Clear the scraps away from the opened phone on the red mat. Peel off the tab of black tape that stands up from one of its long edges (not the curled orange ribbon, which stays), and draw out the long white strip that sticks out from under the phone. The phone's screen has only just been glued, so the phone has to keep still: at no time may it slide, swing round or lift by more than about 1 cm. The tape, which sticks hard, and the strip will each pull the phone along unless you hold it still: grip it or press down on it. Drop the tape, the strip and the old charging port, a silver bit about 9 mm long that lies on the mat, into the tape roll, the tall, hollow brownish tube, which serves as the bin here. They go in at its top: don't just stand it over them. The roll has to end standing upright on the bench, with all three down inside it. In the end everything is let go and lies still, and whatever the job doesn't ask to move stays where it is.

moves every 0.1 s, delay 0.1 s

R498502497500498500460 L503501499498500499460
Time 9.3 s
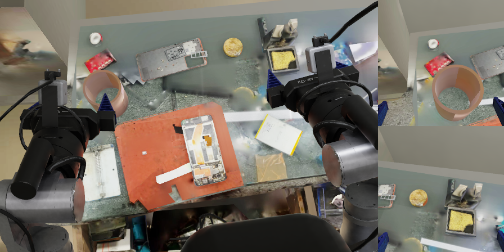C577 R552722334476560577596502529103e577716231 L447725319503561579600498498104e448717213

R495504493500495500460 L505502499496499498460
R491509486500490499460e530496490 L511502499492499495460e482495518
R488512481500487499460e540493487 L517504498488499493470e477492526
R485516476499484499469 L516503497486499494483
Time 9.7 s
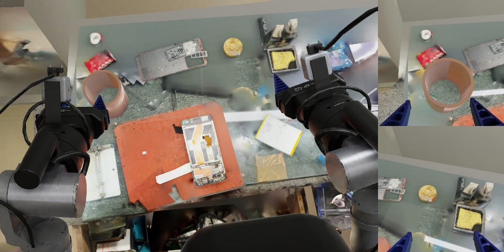C577 R548725329467560573591501541044e584715227 L451726318506570571600491501048e446715220

R483516475499483499484 L519504497485499493494
R484517475499483499495 L520503498485498492500e489488533
R483517474499483499500e528489489 L522504498485498491500e480484530
R484518474499483499500e527489491 L517505497485499494500
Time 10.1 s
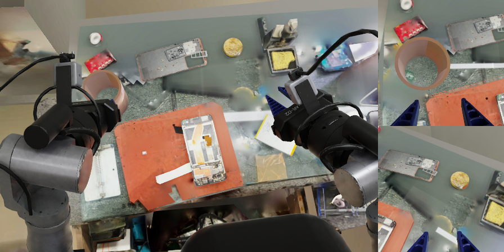C577 R540731319450560562578501563028e594712222 L460728316513583554598480506043e440710233

R484520474500482498500 L518505496485499493500
R484521475499483499500 L518508496486499494500
R484523474499484499500 L519511496487498495500e488483519
R491515485499491499500 L512508497492499497500e488487511
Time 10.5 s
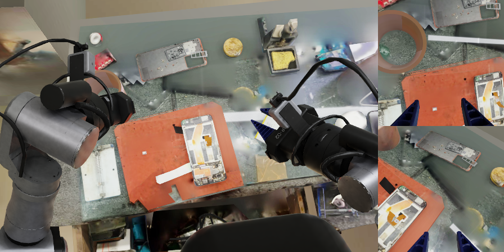C577 R533739309437561547560499580028e601709219 L469732313521591536595472513043e433703242

R491515485499491500500 L513512498494499498500
R487517482500487500500 L521519496493499497500
R490518483499490499500 L524518495494500497500
R491515485499490499500 L524519496495500498500e497496503
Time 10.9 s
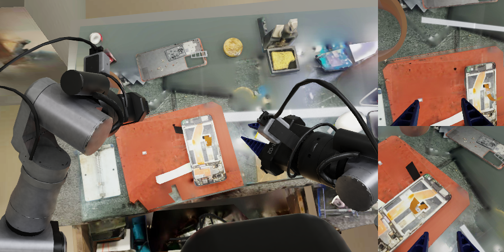C577 R528745303431562538548499588028e603707219 L475737312524593528594471517043e432701244

R489516483499488500500 L527522496496499497500e495495504
R489517484499489500500 L521524494495500499500
R494510490499494499500 L512514496497500499500
R495508492500495499500 L514511497498500499500
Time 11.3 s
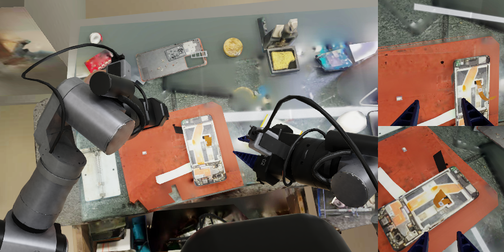C577 R524751297427563527535500594028e604707220 L484745310526594523593469519043e433701246

R494509491500494500500 L516512497498499498500e498496504
R493509490499494500500 L518514496497500498500e496494506
R495507493500495500500 L507511498498500500500
R496506494500495500500e507496508 L507509498498500500500
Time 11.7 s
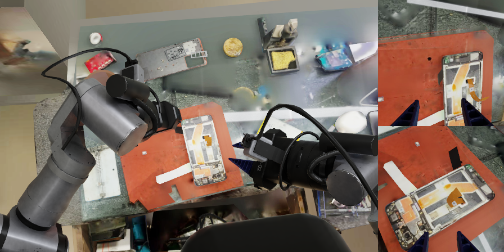C577 R522754294425563521527500596028e605707222 L490749309528594521593468520043e433700247

R497505495500497500500e509495508 L506507499
R497504496500497499500 L508505499499500499500e498496504
R497504496 L507504499e496494505
R498503497499498500500 L501504500499500500500
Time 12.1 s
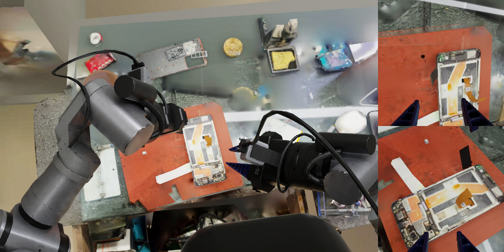C577 R521755293425563518523500597028e607705224 L493752308529594519592467521043e434700247

R498503496e506496506 L502504499
R498503497500498500500e508494507 L503504499
R498503496 L504504499499500500500
R499502498 L504503499e499497503
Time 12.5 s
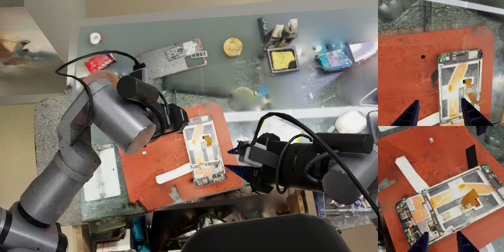C577 R520756291424563516521500598028e608704225 L493753308529594518592468521043e433699248

L503501500e498497503
hold
L498501500
L498501500
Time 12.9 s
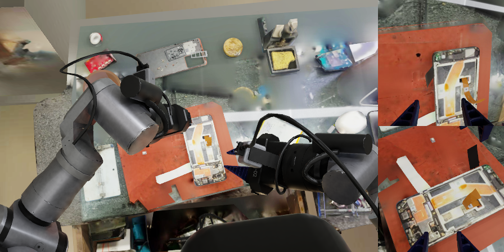C577 R520756291424563516521500598028e608704225 L494753308529594517592467521043e433699249

L498500500
L498500501
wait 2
R492505501500499500500 L500506501
R484510501 L500511502
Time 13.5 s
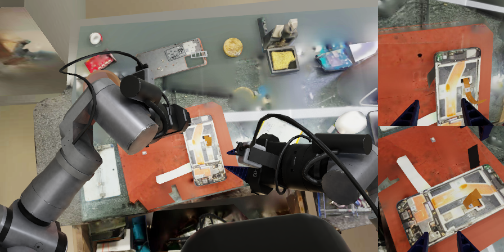C577 R519758291424563516521500598028e607705226 L494754308529594518592467521043e433699249

R479513501 L501517501499499500500
R481513501500499500500e491505511 L504517501
R486510501e496501512 L506513500
R493511501 L506510500
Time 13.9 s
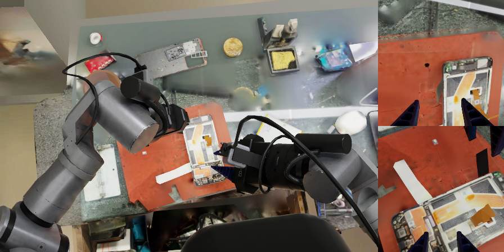C577 R512762292424563515519500598028e604707229 L493760310528594518592468523043e434700248

R498512501 L507510500
R498511501 L508509499
R498507501 L507506499
R499505499e507495508 L506505499
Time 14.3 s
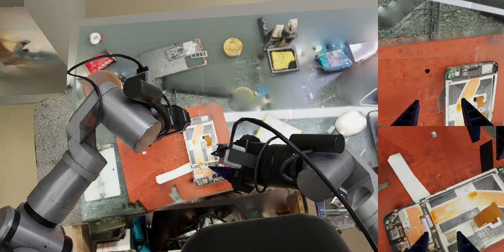C577 R512767292424564515519500598028e604707230 L494763310528594518592468523043e435700248

R500503498e510493509 L506505499
R503505497 L507506499
R501503498 L507504499
R502504498 L506502498
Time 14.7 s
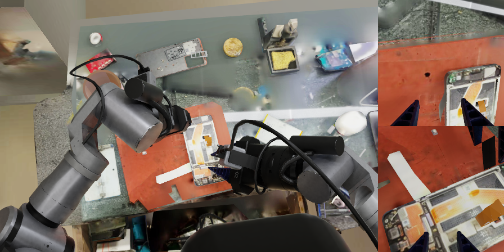C577 R512768292424563516520499598028e606705232 L494765310528594518592468523043e436701248

R503506497e506495505 L505500499
R504507497e508494507 L505500499
R504506497 L505500499500500499460
R504506497 L506500499500500499460
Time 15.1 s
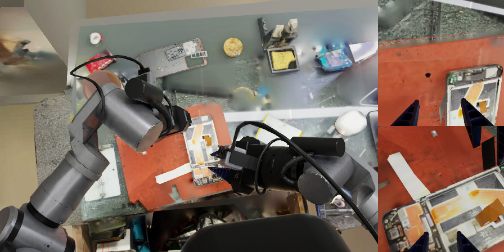C577 R512768292423562516520499598028e607704233 L494765310528594518592468523029e436701248

R504506497 L504500499500500500471
R504506497 L502499499500500500491
R504506497
R504506497
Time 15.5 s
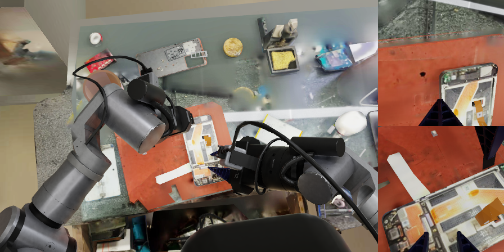C577 R512768292423562516520499598028e607704233 L495765310528594518592468523000e437701248

R504506497
R504506497
R504506497
R504506497
R504506497
R504506497
R504506497
R504506497
R504506497
R504506497 L500498500
R504506497 L500495500
R504506497 L500489501
R504506497 L500485501
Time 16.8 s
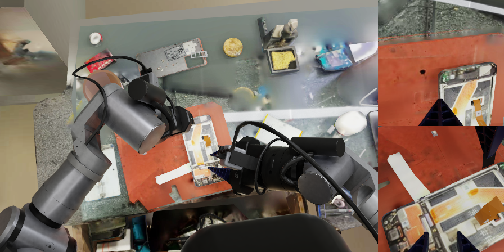C577 R511768292423562516520499598028e607704233 L496763309528594517592468523000e436701248

R504506497 L496483503
R504506497 L493482506
R504506497 L494488505
R504506497 L496495504
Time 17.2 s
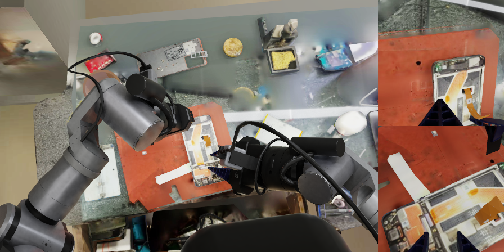C577 R511768292423562516520499598028e607704233 L495758310529594517592468523000e436699249

R504506497 L497499503
R504506497 L497499503
R504506497 L497499503
R504506497 L497499503
R504506497 L498499503
R504506497 L499500502
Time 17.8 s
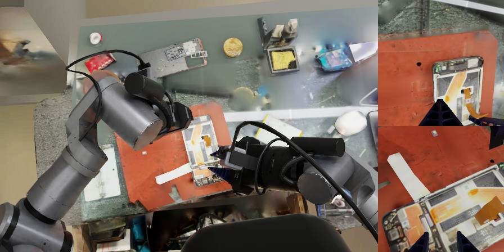C577 R511768292423562516520499598028e607704233 L495757310529594518592468523000e435699250

R504506497
R504506497
R504506497
R504506497 L495495502500498501500
R504506497 L491490504500495503500
R504506497 L484481507501491505500
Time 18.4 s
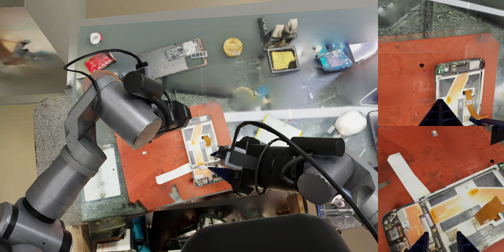C577 R511768292423562516520499598028e608704234 L493756311526595518592470527000e435698250

R504506497e505495507 L480475509501489506500
R504506497e506494508 L485481508501492504500
R504505497 L485481508500492505500
R504505498 L479478508500488507500e490479514
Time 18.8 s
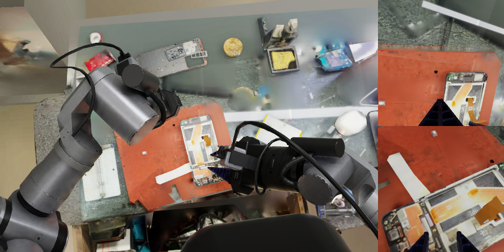C577 R511768292423562516520499598028e609703235 L485748314515597521589477540000e433694254

R504505498 L482478509501490505500e487477514
R503504498 L479484508500490507500
R503504498 L475487510500486508500
R503504498e504495507 L471491513500484509500
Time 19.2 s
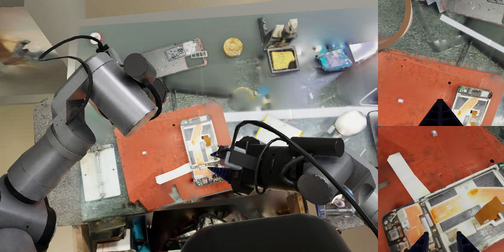C577 R511768292423562516520499598028e609702236 L476740319502597524582485556000e431687258

R503504498e505494507 L470496512500483509500e496480512
R503504498 L473499511500484508500e495478512
R503504498 L474499510500487508500
R503504498 L482500507499491506500
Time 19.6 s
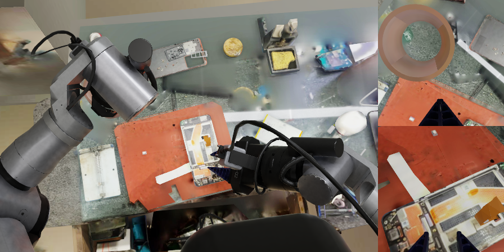C577 R511768292423562516520499598028e610702237 L464739324485596523568493573000e430681263

R503504498 L487500505499492505500
R503504498 L491501504500493504500e499485508
R503504498 L494501503500495503500e497483508
R503504498e503496505 L489499504500496504500
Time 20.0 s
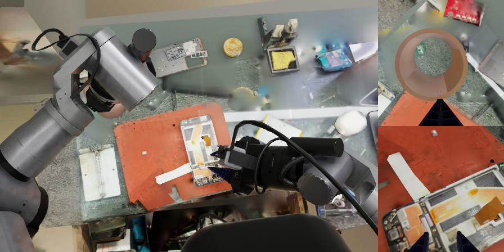C577 R511768292423562516520499598028e610701238 L459739326477595521560497580000e431677265

R503504498e504496505 L493500502499496502500
R503504498 L496501501499497501500
R503504498 L498501501500498501500e499488505
R503504498 L499501501500498502500e499486505
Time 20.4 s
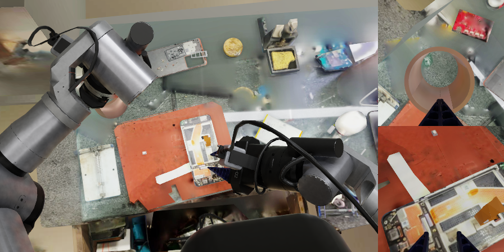C577 R511768292423562516520499598028e611701239 L457739327474595519556498583000e431674266

R503504498 L493499503500497503500
R503504498 L495500502500497502500
R503504498
R503504498 L502501499e500495502
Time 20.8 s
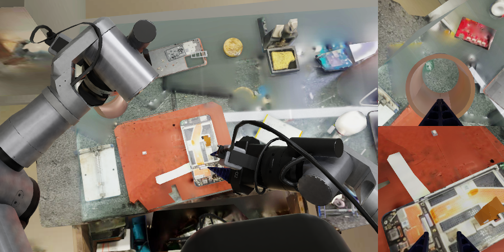C577 R511768292423562516520499598028e611701239 L454738328470594519552499585000e431671268

R503504498 L503501499e500495502
R503504498
R503504498
R503504498
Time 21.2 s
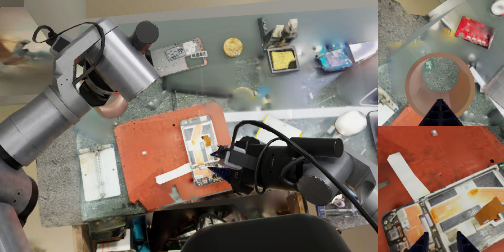C577 R511768292423562516520499598028e611701239 L455738328470594519553500585000e431670268

R503504498
R503504498
R503504498 L500501500500500500516
R503504498 L500501500500500500516
R503504498 L500500500500500500512
R503504498
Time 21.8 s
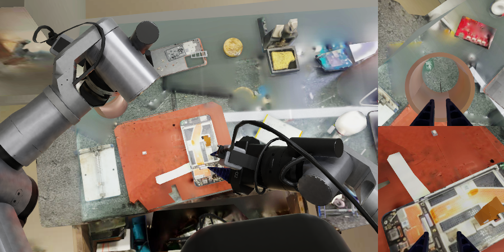C577 R511768292423562516520499598028e611701239 L455739328470594519553500585015e431670268

R503504498
R503504498
R503504498
R503504498 L503501497500498499517
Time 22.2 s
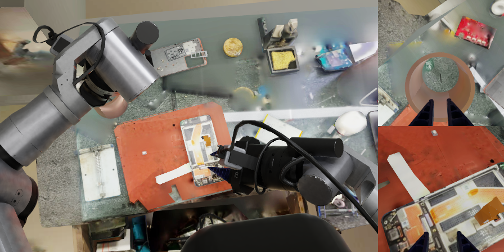C577 R511768292423562516520499598028e611701239 L455739328470594519553500585015e431670268

R503504498 L505502494499496498517
R503504498 L512503487499492495511
R503504498 L517504482500488494500e497498499
R503504498 L521506479499486493500e497497499
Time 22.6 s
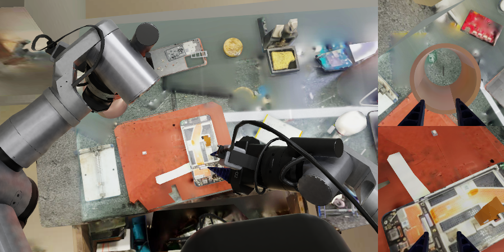C577 R511768292423562516520499598028e611701239 L459740323474596514541498591033e430671267

R503504498 L518505480499485494500
R503504498 L520505479500485493500
R503504498 L521506477500485493500
R503504498 L522505477499485493500e494499497
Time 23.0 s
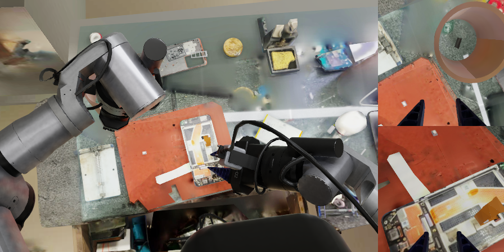C577 R511768292423562516520499598028e611701239 L466742314480598509518495598033e428672266

R503504498 L523505477499486492500e493496498
R503504498 L518506479500486494500
R503504498 L520509476499485493500
R503504498 L521515476499487493500
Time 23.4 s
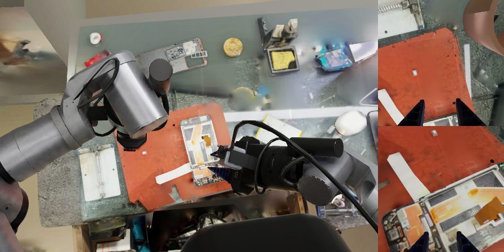C577 R511768292423562516520499598028e611701239 L474745304489599503494496600033e426673264

R503504498 L522519477500489494500e497510493
R503504498 L517516483500492496500e499504497
R503504498 L514517484499494497500
R503504498 L514523483499492496500
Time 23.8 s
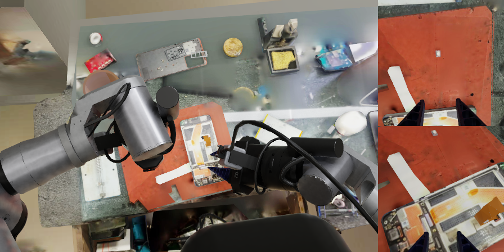C577 R511768292423562516520499598028e611701239 L480752297495600502479497598033e426678262

R503504498 L518526479499493496500
R503504498 L515515486499497497500
R503504498 L513511488500497497500
R503504498 L513513489500496497500
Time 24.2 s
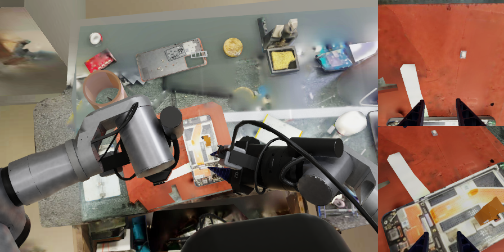C577 R511768292423562516520499598028e611701239 L484759292499600502470498595033e426683259

R503504498 L514514486499497497500
R503504498 L512511490500497498500
R503504498 L511509492500498498500
R503504498 L510506493499499498500
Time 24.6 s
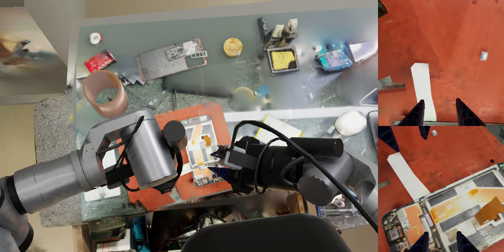C577 R511768292423562516520499598028e611701239 L487764288501600501466499594033e426686257

R503504498 L508505495
R503504498 L507505496500499499500
R503504498 L507505495500498499500
R503504498 L508505495
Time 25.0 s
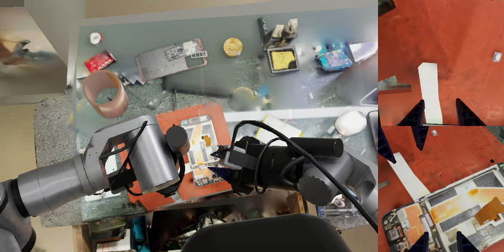C577 R511768292423562516520499598028e611701239 L488766286501600501463500593033e427687256

R503504498 L509504495500499498500
R503504498 L507503496
R503504498 L505502497
R503504498 L504500499
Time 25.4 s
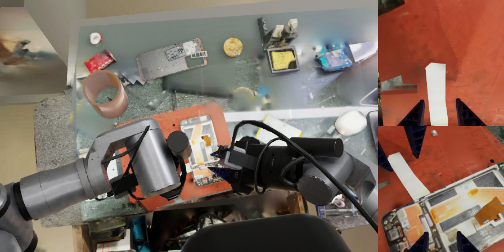C577 R511768292423562516520499598028e611701239 L489768285503600501462500592033e427689255

R503504498 L504500499
R503504498 L504500499
R503504498 L504500499
R503504498 L503500499
R503504498 L502500499
R503504498
